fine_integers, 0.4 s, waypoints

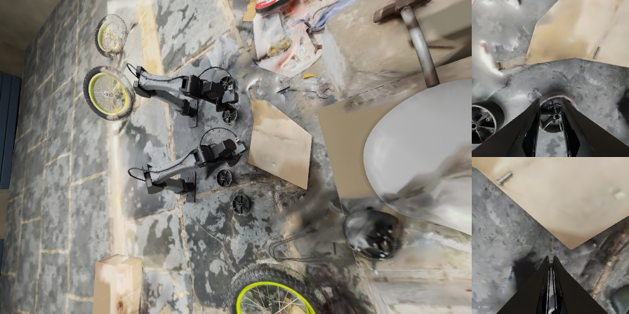R 380 -62 65, 23 14 -96, 54 -84 0, 8. L 353 199 102, 33 -1 -94, 2 -100 1, 33. Camera 734 -173 842, -44 11 -89, 90 1 -44
37954,-6175,6506,-29169,-8567,-3984,816,35335,19883,10206,30863,424,5282,3339

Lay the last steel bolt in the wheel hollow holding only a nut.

26094,-15268,8435,-28875,-8236,-4842,0,43002,8189,6388,30072,-4499,5313,3360
